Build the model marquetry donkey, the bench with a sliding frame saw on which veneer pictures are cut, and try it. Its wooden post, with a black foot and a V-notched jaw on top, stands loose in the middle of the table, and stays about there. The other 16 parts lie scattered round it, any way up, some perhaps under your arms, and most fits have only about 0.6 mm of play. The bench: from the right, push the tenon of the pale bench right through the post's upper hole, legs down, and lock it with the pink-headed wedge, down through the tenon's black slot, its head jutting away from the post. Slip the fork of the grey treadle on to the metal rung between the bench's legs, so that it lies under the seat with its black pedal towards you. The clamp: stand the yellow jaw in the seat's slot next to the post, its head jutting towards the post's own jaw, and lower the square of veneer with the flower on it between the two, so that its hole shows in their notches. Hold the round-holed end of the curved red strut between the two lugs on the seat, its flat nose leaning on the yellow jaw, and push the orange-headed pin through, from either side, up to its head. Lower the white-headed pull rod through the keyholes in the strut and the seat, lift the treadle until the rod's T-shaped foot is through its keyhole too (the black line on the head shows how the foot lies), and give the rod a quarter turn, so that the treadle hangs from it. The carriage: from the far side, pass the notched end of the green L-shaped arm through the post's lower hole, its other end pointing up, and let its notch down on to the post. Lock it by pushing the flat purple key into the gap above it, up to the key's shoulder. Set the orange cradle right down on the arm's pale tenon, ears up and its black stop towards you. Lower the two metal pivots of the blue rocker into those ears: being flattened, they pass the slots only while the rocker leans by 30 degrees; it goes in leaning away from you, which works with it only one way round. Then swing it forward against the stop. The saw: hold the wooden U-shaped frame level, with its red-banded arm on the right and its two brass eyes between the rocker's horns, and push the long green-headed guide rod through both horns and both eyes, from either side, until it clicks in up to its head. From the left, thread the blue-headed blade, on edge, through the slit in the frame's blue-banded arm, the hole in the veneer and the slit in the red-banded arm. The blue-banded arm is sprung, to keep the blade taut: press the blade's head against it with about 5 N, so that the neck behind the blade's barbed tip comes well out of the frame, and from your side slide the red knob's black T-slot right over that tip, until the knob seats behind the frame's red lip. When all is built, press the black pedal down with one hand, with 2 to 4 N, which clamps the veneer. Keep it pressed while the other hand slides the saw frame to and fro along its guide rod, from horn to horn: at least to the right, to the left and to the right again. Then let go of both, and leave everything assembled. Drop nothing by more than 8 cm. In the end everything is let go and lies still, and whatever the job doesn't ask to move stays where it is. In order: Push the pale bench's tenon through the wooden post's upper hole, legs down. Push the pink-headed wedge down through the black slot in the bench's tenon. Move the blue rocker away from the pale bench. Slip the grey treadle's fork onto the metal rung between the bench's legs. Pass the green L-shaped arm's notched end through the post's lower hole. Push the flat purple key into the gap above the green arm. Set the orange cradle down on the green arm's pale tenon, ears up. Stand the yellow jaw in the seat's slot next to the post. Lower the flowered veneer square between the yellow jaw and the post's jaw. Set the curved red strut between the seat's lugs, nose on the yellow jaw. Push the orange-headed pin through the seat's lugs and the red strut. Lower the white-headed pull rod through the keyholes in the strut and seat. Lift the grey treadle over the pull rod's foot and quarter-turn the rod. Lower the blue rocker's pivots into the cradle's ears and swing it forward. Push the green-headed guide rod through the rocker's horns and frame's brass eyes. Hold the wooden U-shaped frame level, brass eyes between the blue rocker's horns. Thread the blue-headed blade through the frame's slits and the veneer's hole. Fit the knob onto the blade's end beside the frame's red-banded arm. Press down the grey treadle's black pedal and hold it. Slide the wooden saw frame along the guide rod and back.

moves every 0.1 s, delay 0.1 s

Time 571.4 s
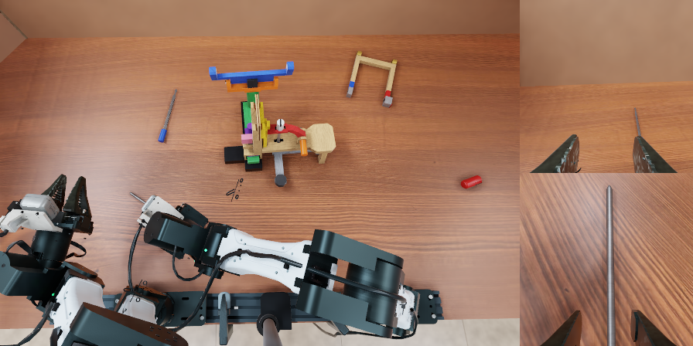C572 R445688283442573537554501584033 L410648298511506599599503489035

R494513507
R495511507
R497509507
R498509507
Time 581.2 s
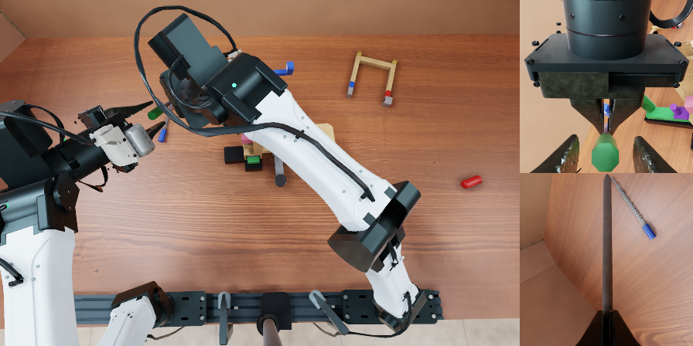C572 R463632331450575544540564435006 L458620317565530569539565435035

hold
hold
hold
hold
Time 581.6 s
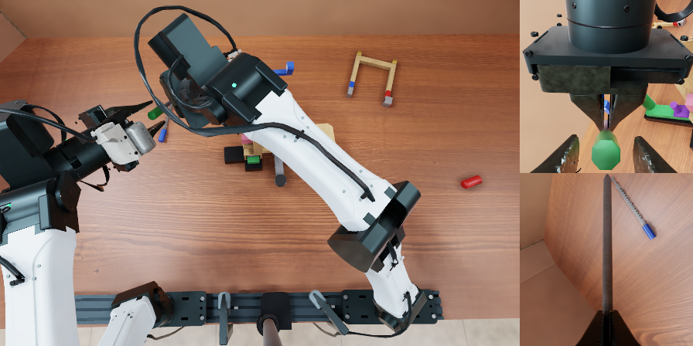C572 R463632331450575544540564435006 L457621318564531570540564435035

L501498499
L500498499
L500498499
L500498499
L500498499
L500498499500500500470
L500498499500500500470
L500498500500500500488
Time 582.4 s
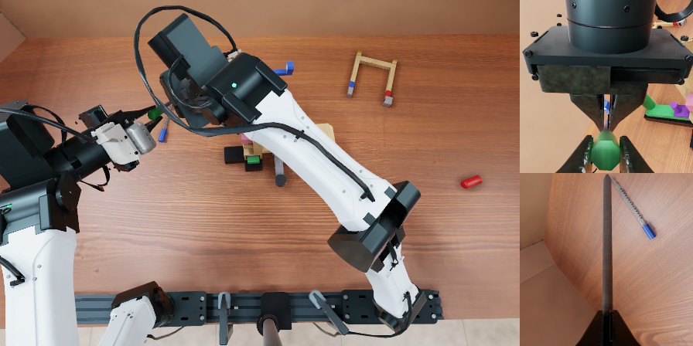C572 R463632331450575544540564435006 L457621318564531570540564435014

L500498500500500500493
L500498500500500500493
L500498500500500500493
hold
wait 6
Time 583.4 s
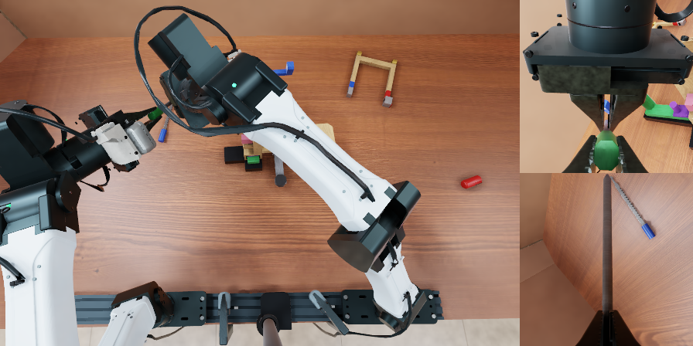C572 R463632331450575543540564434006 L457621317564531570540564435013

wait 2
R500500500500500500515
R500499500500500500515
R500499500500500500511
hold
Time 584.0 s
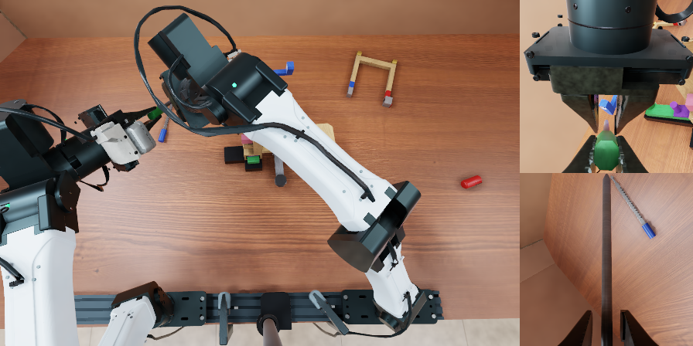C572 R463631331450574544539565435020 L457620317564531570540564435014

R500502500
R500503500
R500503500
R500504500
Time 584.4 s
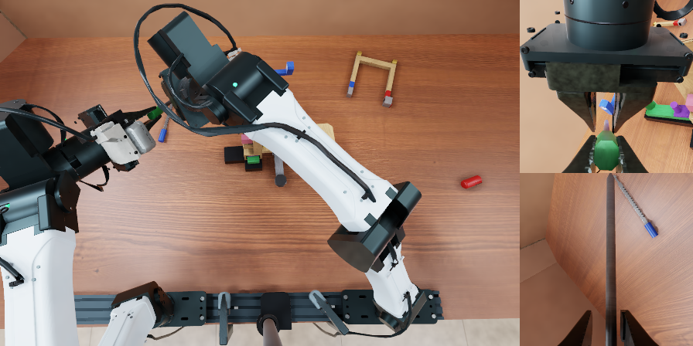C572 R463631331450574544539565435020 L457620317564531570540564435014

R504498496
R508491493
R515481485502499499500 L496503504494499495490
R520469479506499499500 L492506508489497491490
R518468481506499499500 L493506507490497491490
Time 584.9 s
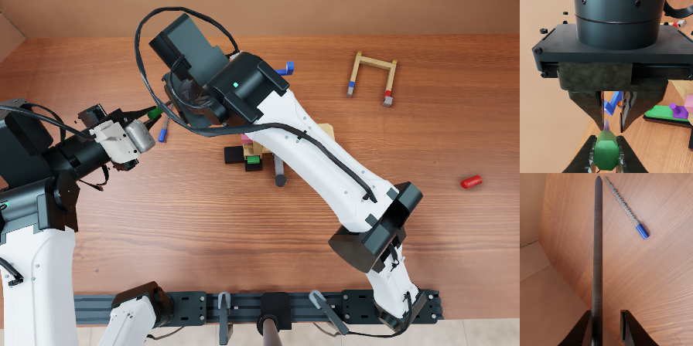C572 R466631328452577542541563434020 L458620318566532569542560432014

R522473478512497496500 L489508509487495490490
R524486474517495491500 L488508509485494488490
R530498468520494486500 L486510512482493485490
R535500468523494484500 L486511511480493484490
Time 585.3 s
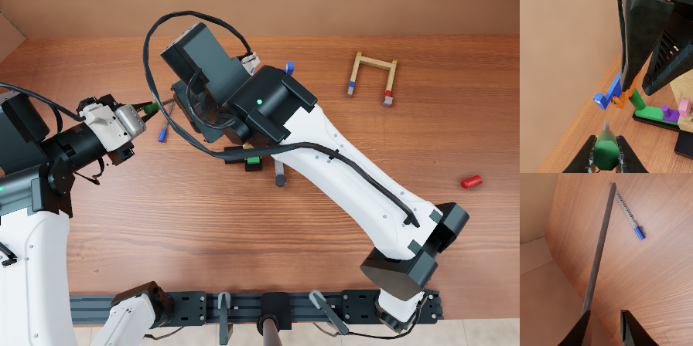C572 R471625322452574548546567442020 L455623321565534568550548428014

R528499480518497488500 L491507507486495488490
R528503483518497487500 L491506507487495488490
R529509483520496487500 L489506508485495486490
R532515478522495484500 L486509510482493483490
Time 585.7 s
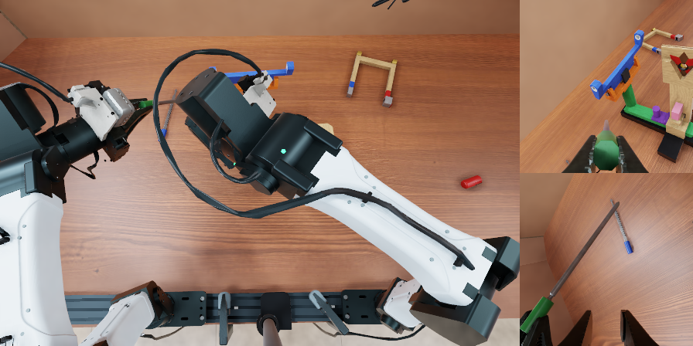C572 R479627313457568559558571461020 L451625324565538566561526425014

R533512478523495483500 L486511511481493483490
R532511481524495483500 L487510510480493482490
R530512484525495482500 L487508510481493482490
R528513485524495481500 L486508510481493482490
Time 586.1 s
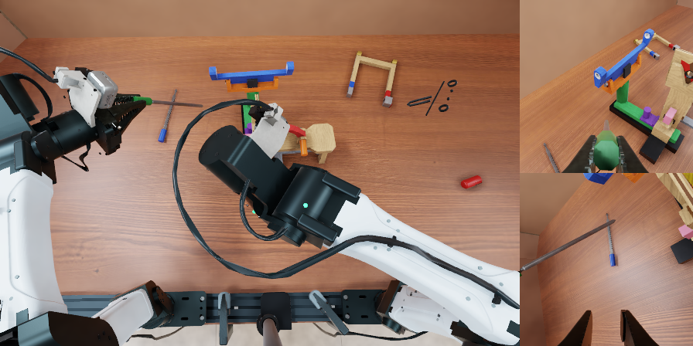C572 R486632306459558570570570482020 L447629328566540564569500428014

R527513486524496481500 L487508510481493482490
R526512487524496481500 L486509511481493482490
R525512487524497481500 L486509510481493482490
R523514489524497480500 L486509510481493481490
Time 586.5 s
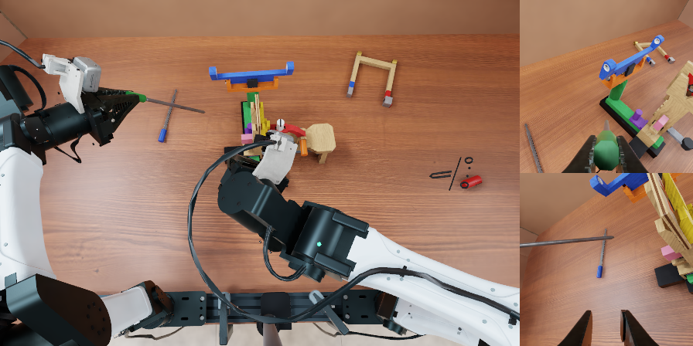C572 R491635301461546580580560503020 L442632331567542560573474437014

R521515490524497480500 L487509510481493481490
R519517492524497479500 L487509510481493481490
R518518493523497478500 L487509510481493481490
R515519495523497477500 L486509511481492482490
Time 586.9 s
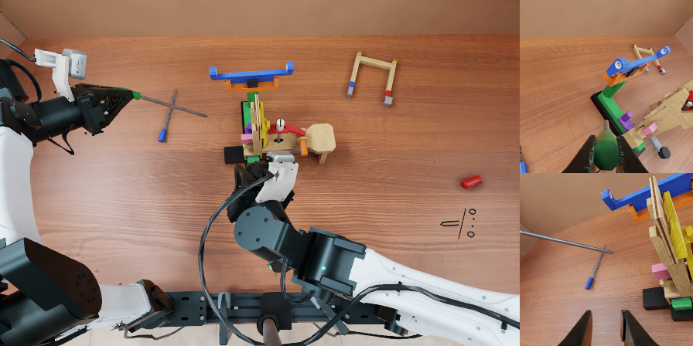C572 R493639299461531587586546522020 L438635334570543557571451450014

R512519496522497477500 L486509511481492482490
R511520496522497476500 L486510510481492481490
R511525496521498474500 L486510510481492481490
R514525495521499473500 L486511510481492481490
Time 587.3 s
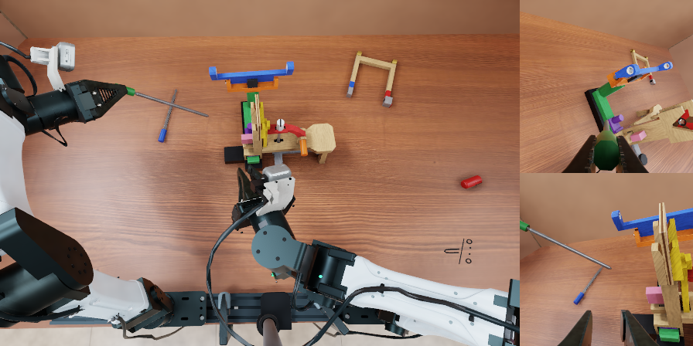C572 R493641298461513591589528535020 L434638338572543555565431468014

R516523494521499473500 L486510510481492481490
R514520494514500478500 L486510510481492481490
R511517495507501482500 L485511510481492480490
R507511495502501489500 L485511511481492480490
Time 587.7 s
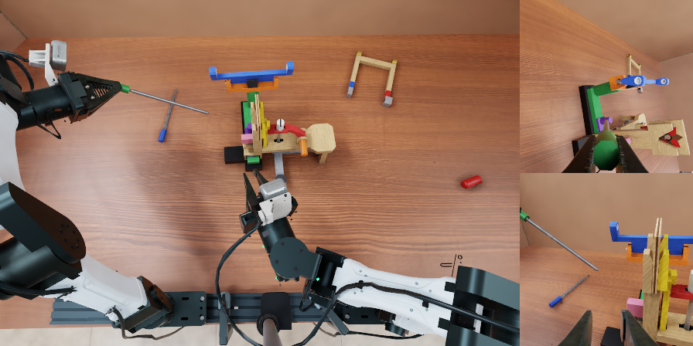C572 R496645297461504592592505539020 L430641341574542552555417489014

R506507496501501495500 L485511511481492480490
R506507496500501497500 L485511511481492481490
R506506496 L485510510481492481490
R505505497 L485511510481492481490
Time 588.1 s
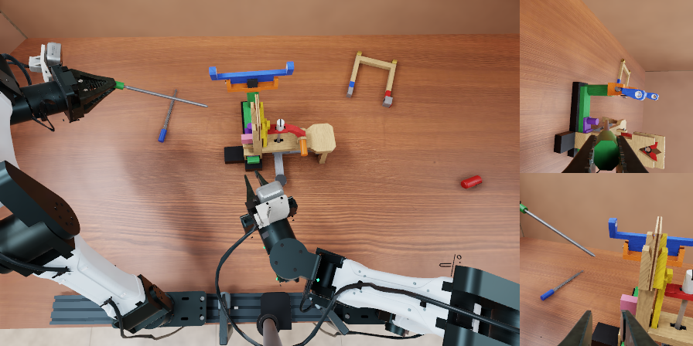C572 R496646297461505592592500539020 L426644345577540550540409511014

R504502498 L485511511481492480490
R503500499 L485512511481492480490
R501498499 L485512510481491480490
R501497499 L486513510481491480490
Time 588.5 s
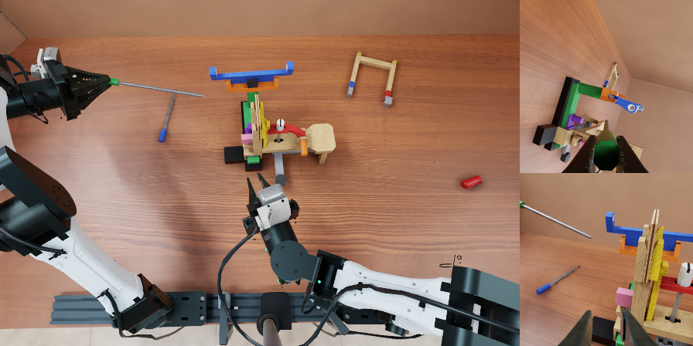C572 R497648296462506592592499538020 L422647349579537549524408531014

R500497500 L487512509480491480490
R500498500 L491510506486494485490
L494511505486494485490
L495510505487494486490
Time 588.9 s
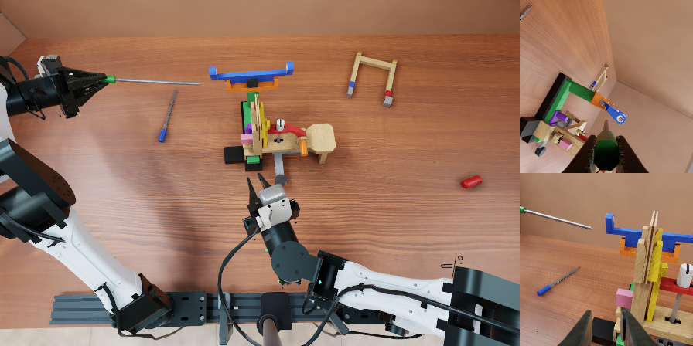C572 R497647296462506592592499538020 L420649351580535549510412547014

L496510505487494486490
L500509503490496488490
L504507502493497490490
L507505501495498492490
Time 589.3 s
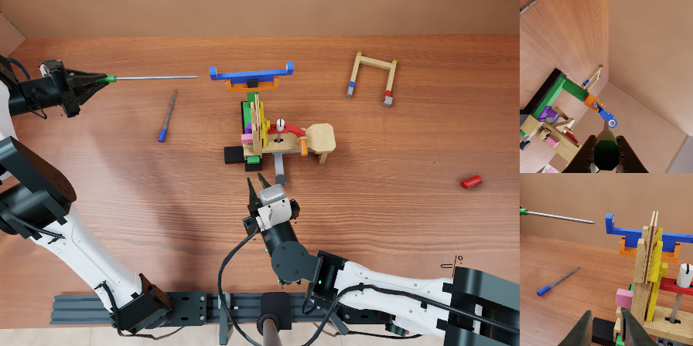C572 R497647296462506592592499538020 L419650352581534549501416555014

L508506499496498493490
L509505497496499493490
L509499496497500495490
L508494496500500496490
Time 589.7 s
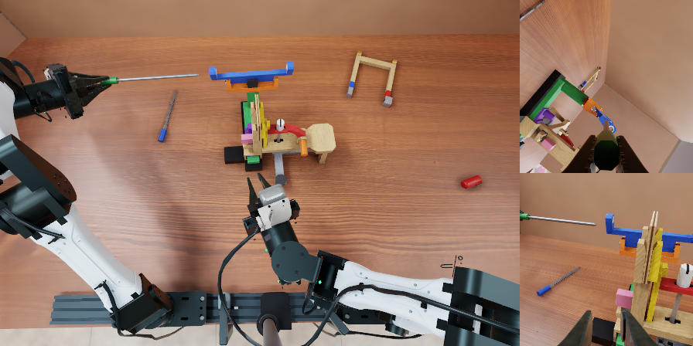C572 R497647296462506592592500538020 L419653353580533549497419558014

L507494496500500497490
L507493496500500497490
L507491496501501497490
L506492497
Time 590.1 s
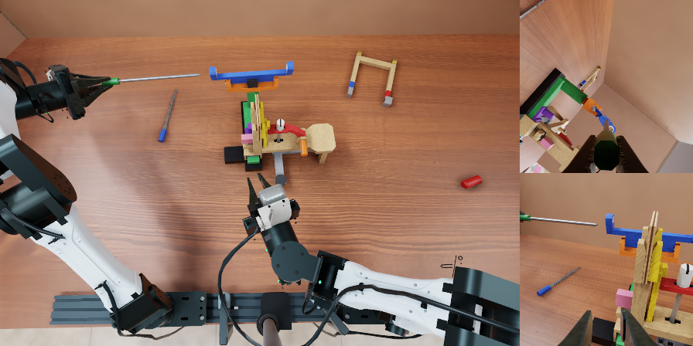C572 R497647296462506592592500538020 L420653353581532549496420559014

L504494498
L502496498
L501498499
hold
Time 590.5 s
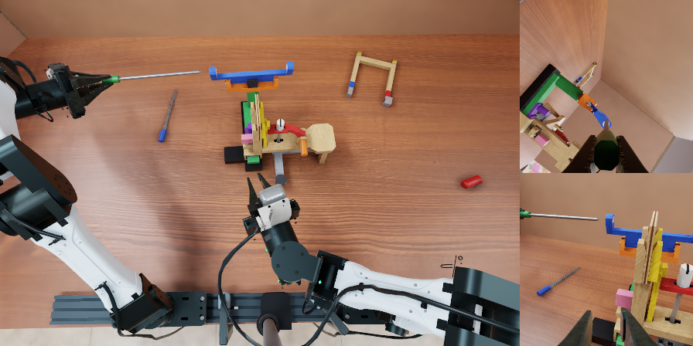C572 R497647296462506592592500538020 L421652353582530550494419558014

hold
hold
hold
hold
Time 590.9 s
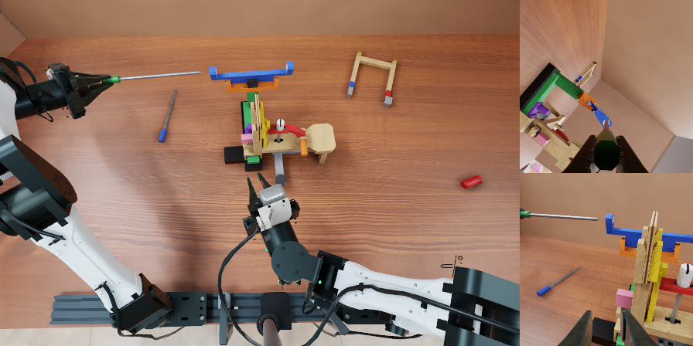C572 R497647296462506592592500538020 L421652353582530549495418558014

L501500500
L502499500
L504498500
L505497500
L505496501
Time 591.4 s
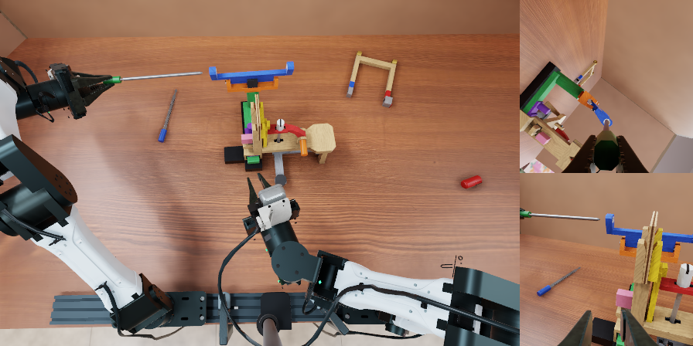C572 R497647296462506592592500538020 L422651352582530549496418557014

L504496501498499500490
L503497500
L503497500498499500490
L502499500
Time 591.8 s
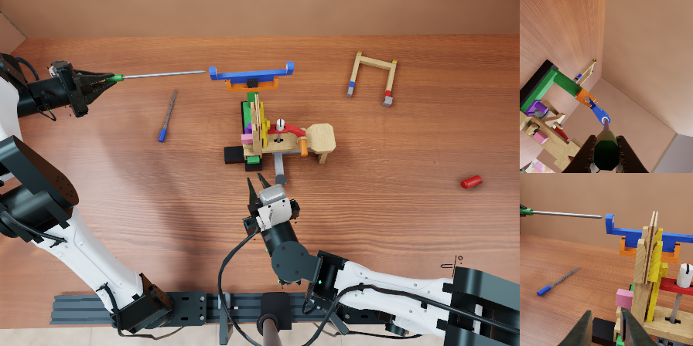C572 R497647296462506592592500538020 L424649352582530549496418557014

hold
hold
L499502501
L499502501
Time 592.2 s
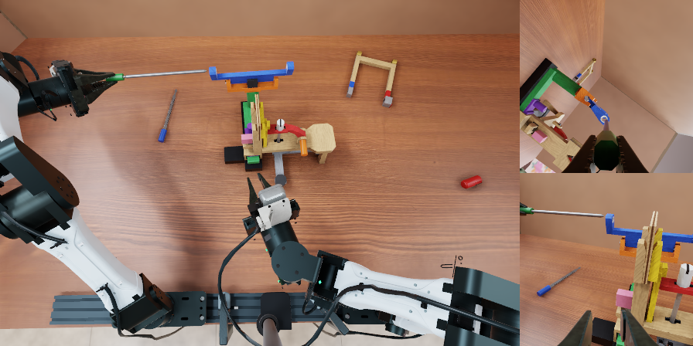C572 R497647296462506592592500538020 L424649353582530549496418557014

hold
hold
hold
hold
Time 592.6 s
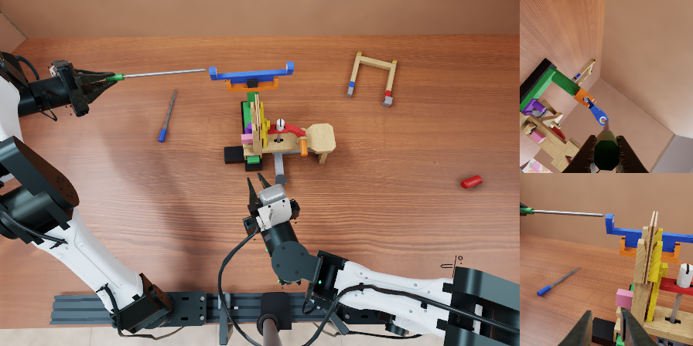C572 R497647296462506592592500538020 L424649353582530549495419558014

hold
hold
hold
hold
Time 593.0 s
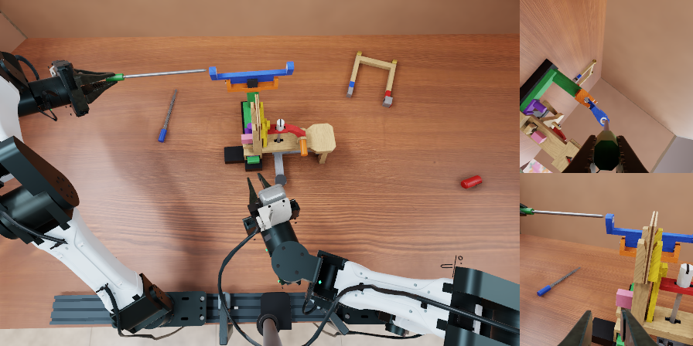C572 R497647296462506592592500538020 L424650353582531549495419559014

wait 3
L501500500500501501490
L501500500
L501499500501500501490
L501498500
L502498499501500501490
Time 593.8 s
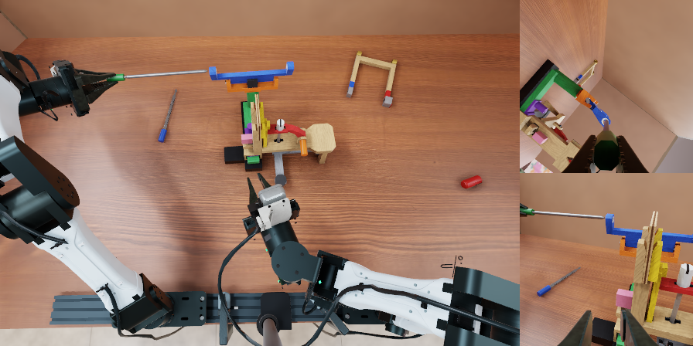C572 R497647296462506592592500538020 L424650353581531549496418558014

L502499499
hold
hold
hold
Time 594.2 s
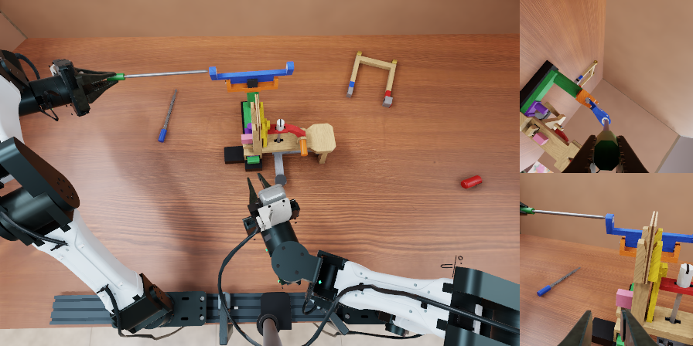C572 R497647296462506592592500538020 L425649353581532549497418557014

hold
hold
hold
hold
hold
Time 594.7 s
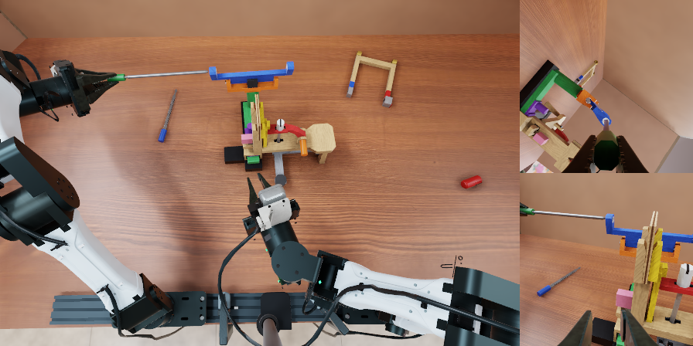C572 R497647296462506592592500538020 L425650352581532549497418558014

L501499500
L502498500
L502498500
L503499500
L502501500
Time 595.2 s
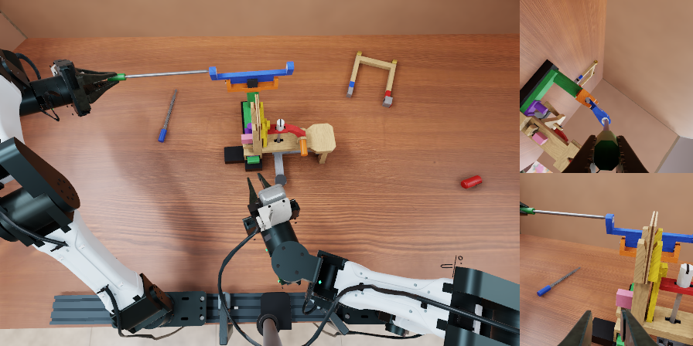C572 R497647296462506592592500538020 L425649353581532549497418557014

L502502500
L502502501
L502500501
L502499501
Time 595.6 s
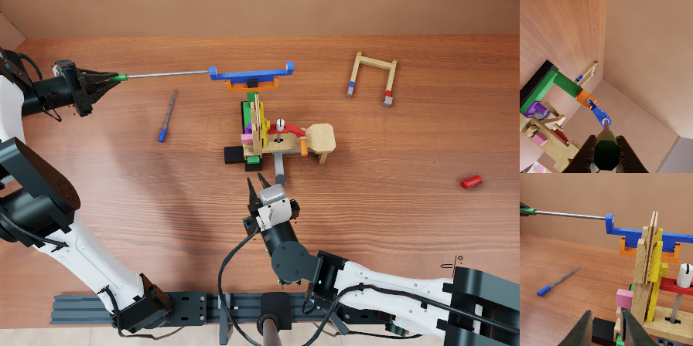C572 R497647296462506592592500538020 L426650353581532549497418558014

L502498500
L502499500
L502500499
L504500500
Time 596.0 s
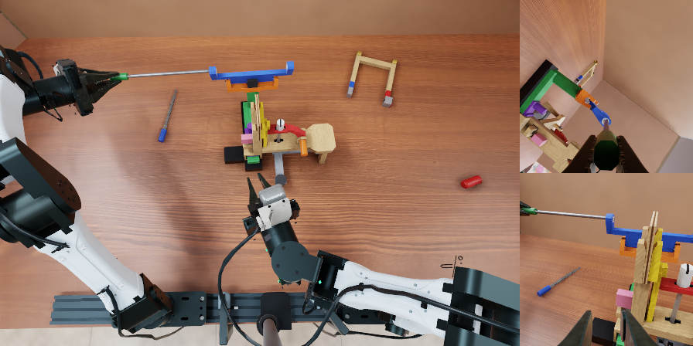C572 R497647296462506592592500538020 L426649353581532549497418558014

L504500500
L505500500
L505500500
L505500500
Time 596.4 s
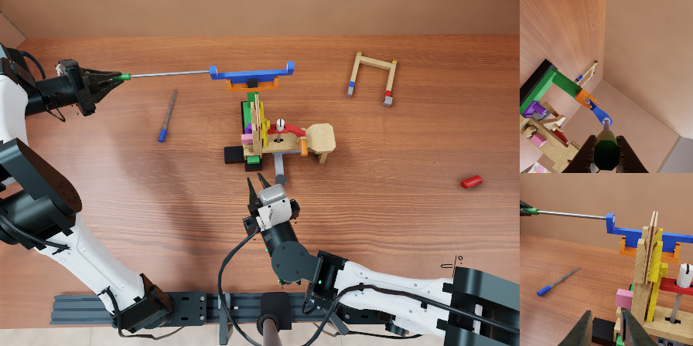C572 R497647296462506592592500538020 L428649353581532549497418557014

L505500500
L506501500
L506501500
L505501500
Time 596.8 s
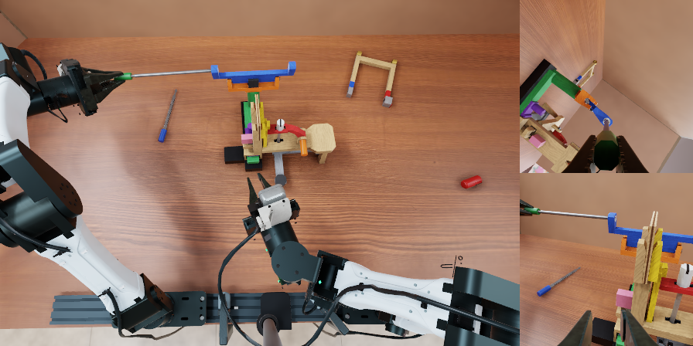C572 R497647296462506592592500538020 L429649353581532550497418557014

L504501501
L504501501
L503501500
L503502500
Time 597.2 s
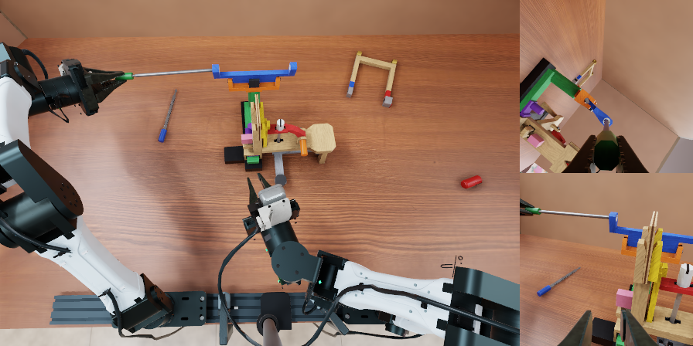C572 R497647296462506592592500538020 L429649353581532550496418558014

L502502500
L502501500
L502501500
hold
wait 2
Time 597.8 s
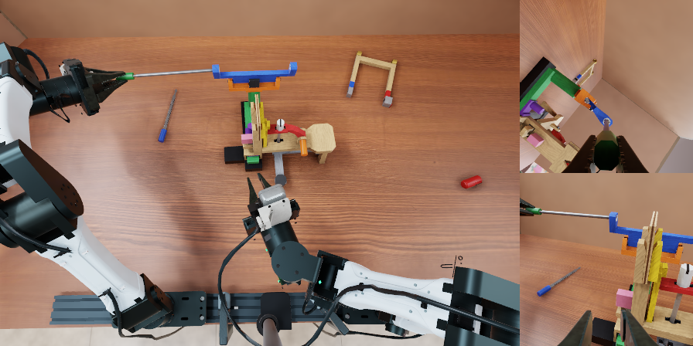C572 R497647296462506592592500538020 L430649353581532549497419558014

hold
L498501500
hold
hold
R506501510498501499518 L501500501
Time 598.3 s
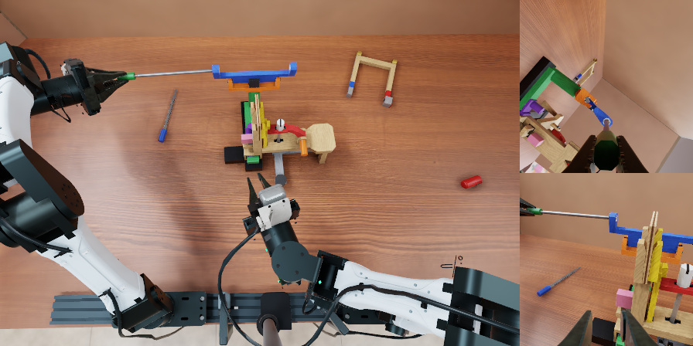C572 R497647296462506592592500538020 L430649353581532549497419558014

R511502521497503498518 L503500501
R518502530494504498508 L504499501500500501490
R520500533493504500500 L505498501
R518495532493503502500 L505498501
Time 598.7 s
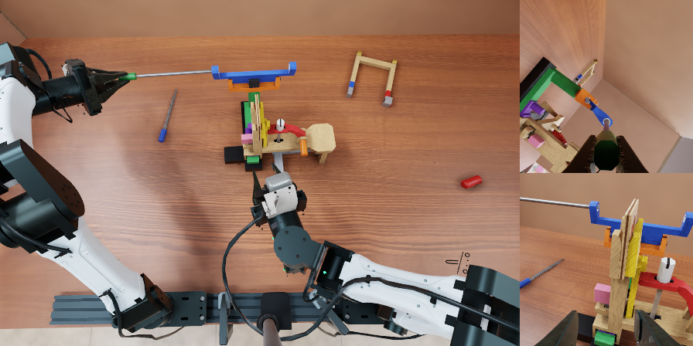C572 R504650304469514594595496532038 L431649353581532549498418557014

R518494530493502504500 L505498501
R520497530492502503500 L505498501
R521498529492503503500 L505498501
R521498529492503503500 L505498501498500500490
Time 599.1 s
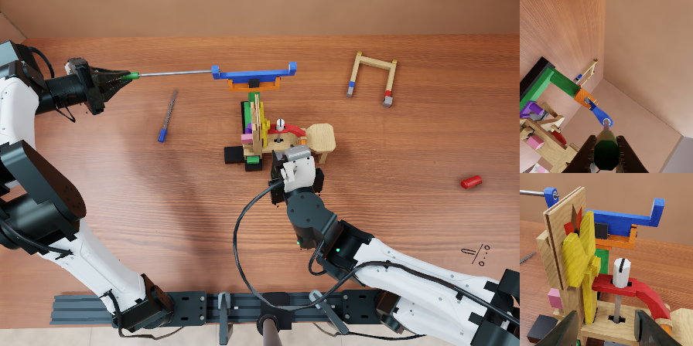C572 R514652315476524594597498525038 L432649353581532549498418557014

R522498529491503504500 L505498501
R523498529491503504500 L505497502
R523497530491504504500 L504497502499500501490
R522498531491504503500 L504497502
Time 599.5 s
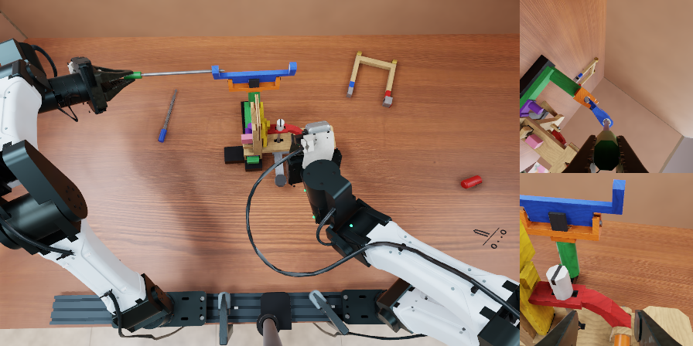C572 R524653324483535592598501518038 L434649354581532548498418558014

R521500531491504502500 L504497502
R522506531490503501500 L505497501
R523509531490503501500 L505497501
R524509531490504501500 L505498501
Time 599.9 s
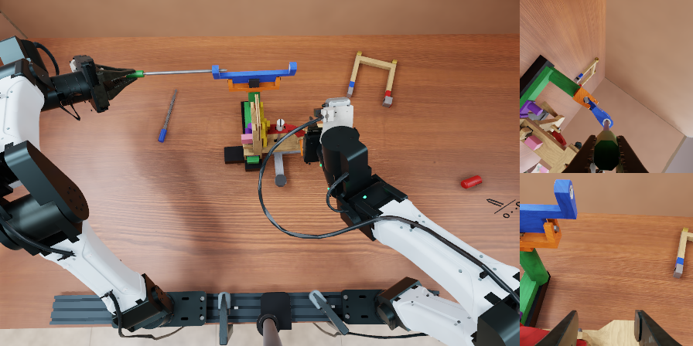C572 R534655334490544589599503510038 L435649354581533548500418557014

R524510531490504501500 L505498501498500500490
R525510532491504501500 L505498501
R526511532491503501500 L505498501
R527512531491503501500 L503498501
